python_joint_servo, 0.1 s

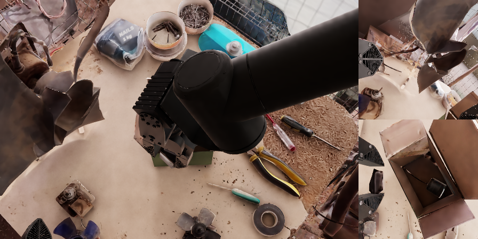R joints -110 -12 119 -107 148 -27 -54, 356 40 140, -8 4 -100, -58 -82 1, 46. L joints 79 34 10 -147 -18 9 27, 259 298 167, 96 5 -26, -15 -71 -69, 0. Camera 168 54 831, 36 -6 -93, -16 -99 0
right.servo_j([-1.917, -0.211, 2.073, -1.860, 2.590, -0.469, -0.941])
right.gripper.move(0.046)
left.servo_j([1.373, 0.592, 0.178, -2.571, -0.317, 0.166, 0.473])
left.gripper.move(0.000)

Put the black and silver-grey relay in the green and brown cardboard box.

right.servo_j([-1.914, -0.219, 2.102, -1.804, 2.729, -0.300, -1.027])
right.gripper.move(0.030)
